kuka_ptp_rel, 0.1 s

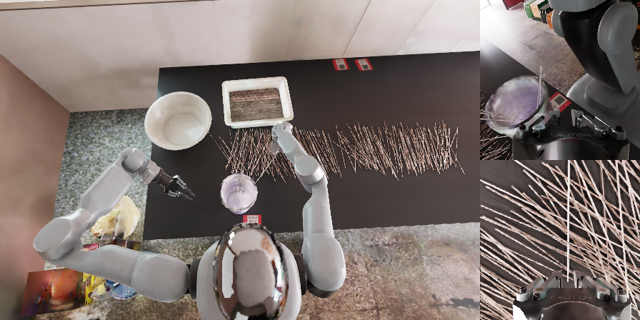R joints 8 81 -88 21 -11 27 -46, 642 -241 24, 13 -10 -99, 63 78 0, 19. L joints -26 -17 75 -93 -41 -41 80, 305 224 327, -37 -68 -63, -71 65 -27, 19. Camera 52 12 1389, 37 -1 -93, -4 -100 -1

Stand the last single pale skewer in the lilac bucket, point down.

R: PTP_REL {A1 -0.01, A2 -0.07, A3 -0.01, A4 0.24, A5 -0.01, A6 -0.08, A7 0.02}
R: GRIP(20.1)
L: GRIP(20.0)
